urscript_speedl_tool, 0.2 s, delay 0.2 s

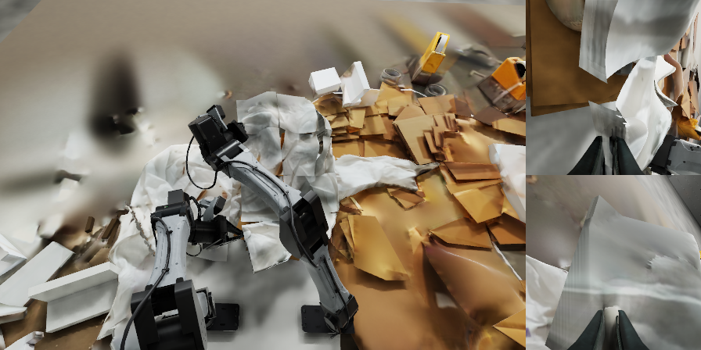R -57 635 597, 31 34 89, 70 -72 3, 9. L -51 745 289, 81 56 16, 57 -82 1, 9. Camera 916, 2 83 55, 100 -2 0

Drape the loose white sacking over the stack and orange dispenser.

speedl(in_tool([-0.010, -0.026, 0.005, -0.01, -0.04, -0.01]), a=5) # right
rq_move(255) # right
speedl(in_tool([-0.004, -0.018, 0.005, -0.01, 0.00, -0.01]), a=5) # left
rq_move(255) # left
